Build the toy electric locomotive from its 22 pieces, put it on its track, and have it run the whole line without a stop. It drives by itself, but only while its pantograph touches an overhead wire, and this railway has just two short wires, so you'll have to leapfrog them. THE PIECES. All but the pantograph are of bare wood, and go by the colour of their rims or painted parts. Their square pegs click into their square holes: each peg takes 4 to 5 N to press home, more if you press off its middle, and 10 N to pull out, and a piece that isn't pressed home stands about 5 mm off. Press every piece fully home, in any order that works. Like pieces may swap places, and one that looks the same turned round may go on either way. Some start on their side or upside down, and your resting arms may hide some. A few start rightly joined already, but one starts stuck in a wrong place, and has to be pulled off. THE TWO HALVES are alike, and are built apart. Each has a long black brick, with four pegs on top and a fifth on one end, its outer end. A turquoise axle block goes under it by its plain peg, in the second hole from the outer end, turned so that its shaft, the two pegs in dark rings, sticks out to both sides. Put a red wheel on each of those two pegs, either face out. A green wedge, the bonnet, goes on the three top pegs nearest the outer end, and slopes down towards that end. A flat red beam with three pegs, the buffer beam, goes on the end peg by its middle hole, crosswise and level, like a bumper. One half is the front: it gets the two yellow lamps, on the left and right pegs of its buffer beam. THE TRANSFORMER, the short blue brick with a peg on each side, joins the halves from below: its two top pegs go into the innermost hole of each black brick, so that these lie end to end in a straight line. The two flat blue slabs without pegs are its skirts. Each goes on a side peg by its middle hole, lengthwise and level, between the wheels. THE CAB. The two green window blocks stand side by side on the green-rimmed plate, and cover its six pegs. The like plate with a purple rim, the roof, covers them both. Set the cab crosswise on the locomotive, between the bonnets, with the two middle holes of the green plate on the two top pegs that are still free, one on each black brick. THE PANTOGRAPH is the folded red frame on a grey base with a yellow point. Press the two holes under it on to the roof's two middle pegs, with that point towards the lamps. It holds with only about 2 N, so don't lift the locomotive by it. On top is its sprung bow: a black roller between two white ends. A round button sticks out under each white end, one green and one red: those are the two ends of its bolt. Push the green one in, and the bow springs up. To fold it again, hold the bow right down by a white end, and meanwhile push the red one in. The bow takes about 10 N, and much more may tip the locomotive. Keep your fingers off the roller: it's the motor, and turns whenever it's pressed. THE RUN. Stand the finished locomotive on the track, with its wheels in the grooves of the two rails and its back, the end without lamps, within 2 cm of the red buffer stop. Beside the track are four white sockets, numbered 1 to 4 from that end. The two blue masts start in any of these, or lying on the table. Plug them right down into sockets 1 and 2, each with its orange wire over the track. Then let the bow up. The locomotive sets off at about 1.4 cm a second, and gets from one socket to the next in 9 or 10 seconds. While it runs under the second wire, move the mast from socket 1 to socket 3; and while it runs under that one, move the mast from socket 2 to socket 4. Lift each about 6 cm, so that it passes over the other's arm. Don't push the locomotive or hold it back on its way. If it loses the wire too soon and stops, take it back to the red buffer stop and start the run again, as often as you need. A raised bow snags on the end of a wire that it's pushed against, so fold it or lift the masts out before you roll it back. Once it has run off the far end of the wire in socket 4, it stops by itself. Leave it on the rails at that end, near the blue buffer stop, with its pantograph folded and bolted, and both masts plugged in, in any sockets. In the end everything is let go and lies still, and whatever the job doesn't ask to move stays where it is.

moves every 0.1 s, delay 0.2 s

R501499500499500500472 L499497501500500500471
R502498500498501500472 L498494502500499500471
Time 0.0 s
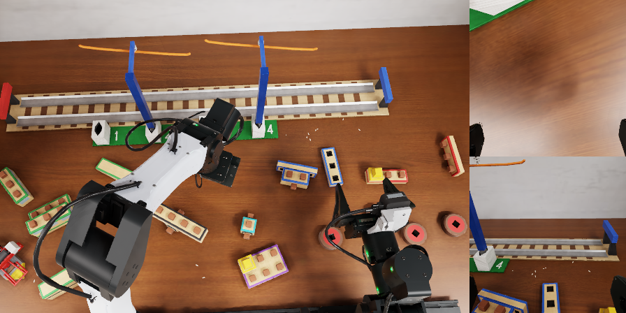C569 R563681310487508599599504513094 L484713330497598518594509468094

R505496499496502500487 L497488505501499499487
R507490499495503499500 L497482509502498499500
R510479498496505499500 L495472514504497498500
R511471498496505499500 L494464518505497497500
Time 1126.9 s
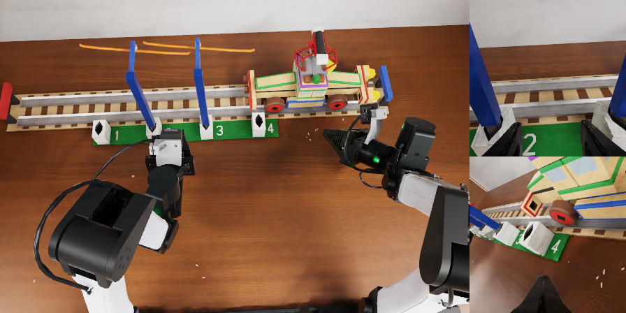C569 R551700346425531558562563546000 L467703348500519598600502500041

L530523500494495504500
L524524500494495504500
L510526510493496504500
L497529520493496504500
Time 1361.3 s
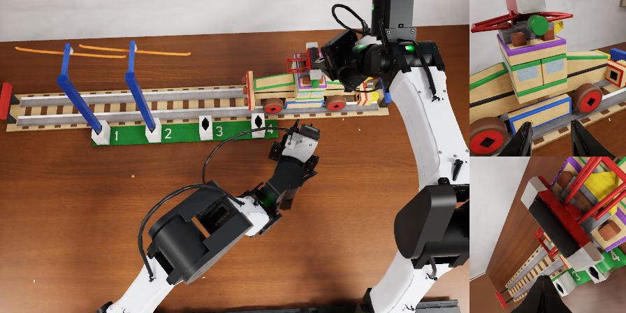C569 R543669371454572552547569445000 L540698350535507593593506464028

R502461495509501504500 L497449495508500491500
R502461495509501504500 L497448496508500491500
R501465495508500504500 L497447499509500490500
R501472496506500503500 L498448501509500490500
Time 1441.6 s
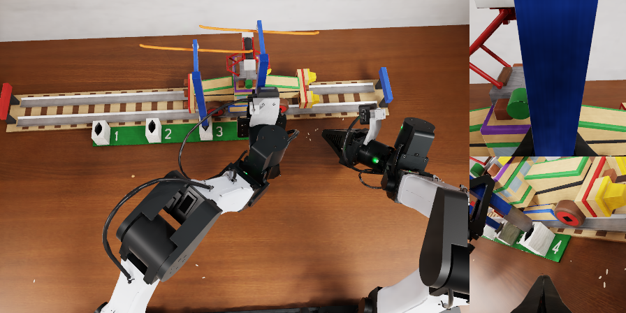C569 R550699346425531558562562547000 L514688365496512599600501504016

L514490489499506495490
L515490489500506495490
L505490495501501498490
L495489502502496499490
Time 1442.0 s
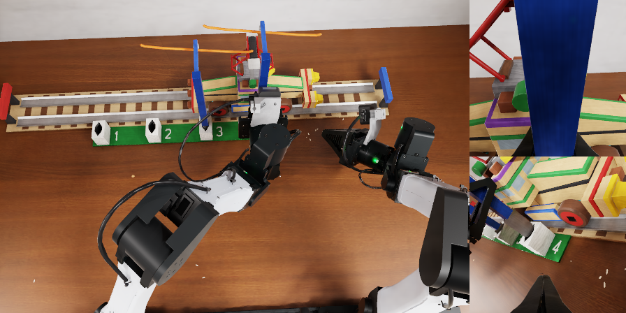C569 R550699346425531558562562547000 L515689364499516599600501500016

L494504499500497500490
L494517496499499501490
L495523494498499502490
L494537492495500505490
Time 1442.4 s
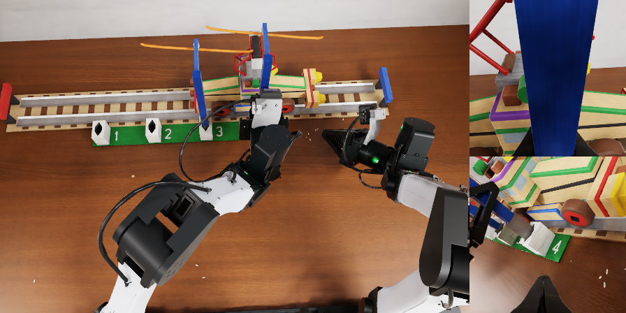C569 R550699346425531558562562547000 L515690364500517599600502500016

L494545490492501507490
L493554488490501509490
L493551487490501510490
L493553488491500507490
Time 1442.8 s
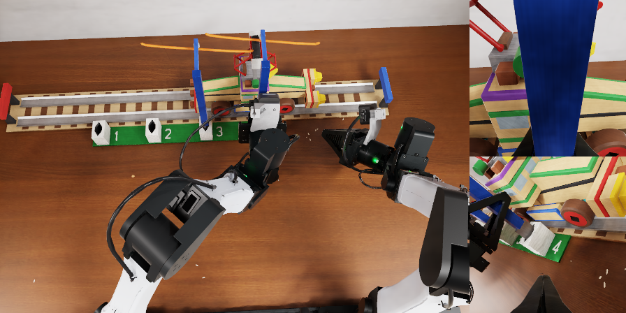C569 R550699346425531558562562547000 L515695364500518598600501500016

L494555490492500505490
L494556489492501509490
L494556490491503514490
L494553491490504511525
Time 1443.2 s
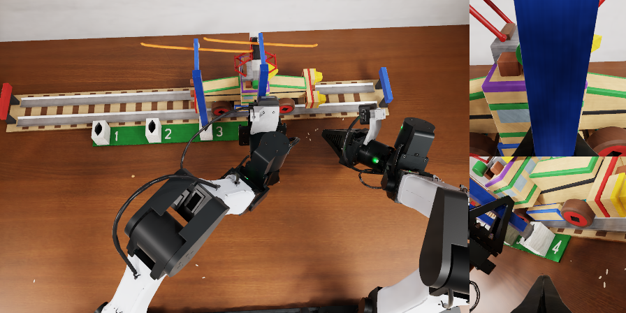C569 R550699346425531558562562547000 L515697364498516599600500502016

L494550491490503508525
L496528495494502504519
L498487501502499497500
L499476493504499496500
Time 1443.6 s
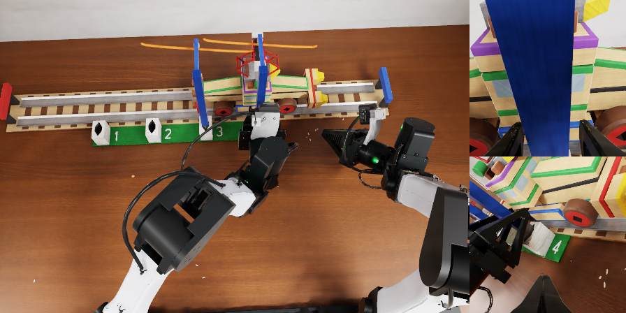C569 R550699346425531558562562547000 L515704363499520598600505500040

L500474483505499496500
L500473470504499496500
L498481462
L497486462
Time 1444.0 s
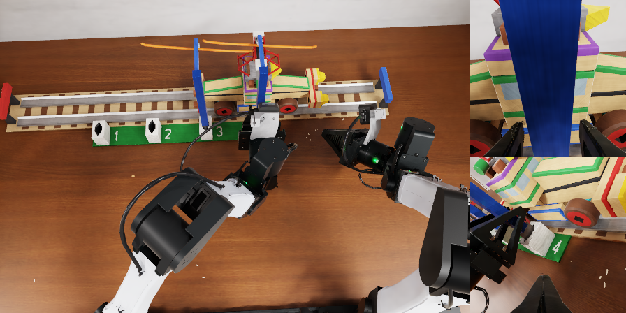C569 R550699346425531558562562547000 L515700362500517599600502500040

L494490475
L492484478500497500500
L492478476500497500500
L494476476
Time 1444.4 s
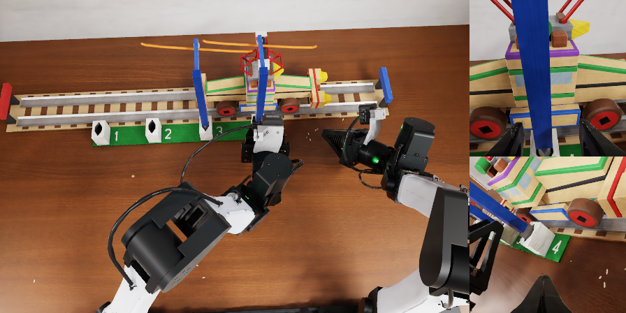C569 R550699346425531558562562547000 L517696353501516599600501499040

L495477479
L492489485
L491498489499497501500
L492501491
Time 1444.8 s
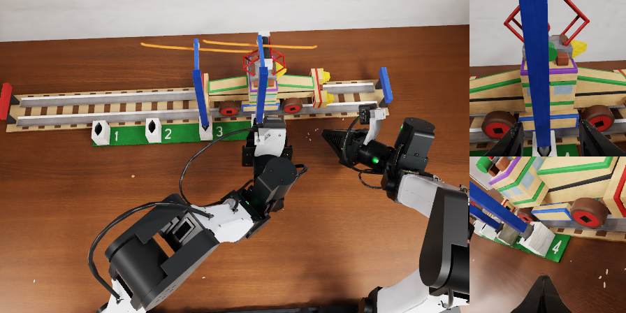C569 R550699346425531558562562547000 L517689348501515599600500499040

L493501492
L494500492
L494500492
L494500492
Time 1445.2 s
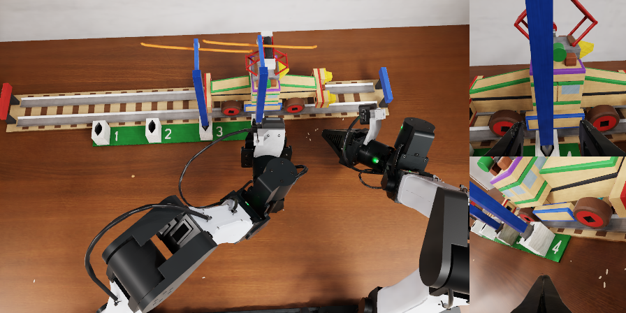C569 R550699346425531558562562547000 L516689348500516599600500500040

L494500492
L494500492
L494500492
L496499494
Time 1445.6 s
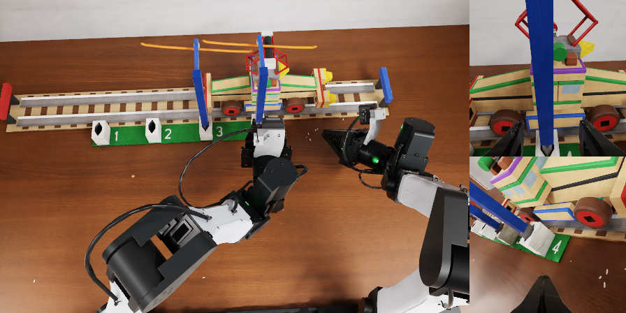C569 R550699346425531558562562547000 L516689347500516599600500500040

L497499496
L498500498
L499501498
L499501499
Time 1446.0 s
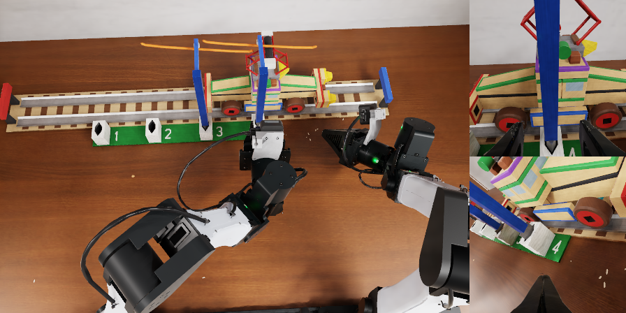C569 R550699346425531558562562547000 L515688346499516599600500501040

hold
hold
hold
hold
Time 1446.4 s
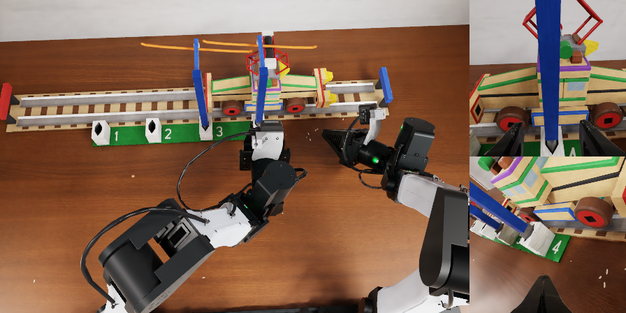C569 R550699346425531558562562547000 L515688346499516599600500501040

hold
hold
hold
hold
